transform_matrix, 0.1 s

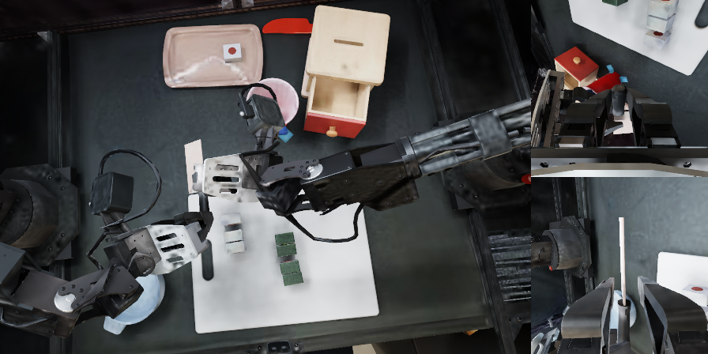R 4 84 185, 27 69 -67, 1 -69 -72, 24. L -63 93 191, 42 -51 -75, -6 81 -58, 18. Camera -111 -7 714, 19 -1 -98, -12 -99 -1
right matrix: 0.962 0.012 0.274 0.004 -0.189 -0.694 0.695 0.084 0.198 -0.720 -0.665 0.185; gripper: 0.024
left matrix: -0.908 -0.056 0.415 -0.063 -0.283 0.813 -0.509 0.093 -0.309 -0.580 -0.754 0.191; gripper: 0.018

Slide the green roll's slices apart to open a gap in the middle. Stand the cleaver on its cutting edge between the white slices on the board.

right matrix: 0.962 0.011 0.274 0.003 -0.192 -0.688 0.700 0.088 0.197 -0.726 -0.659 0.187; gripper: 0.000
left matrix: -0.908 -0.055 0.416 -0.063 -0.283 0.813 -0.509 0.093 -0.310 -0.579 -0.754 0.191; gripper: 0.000
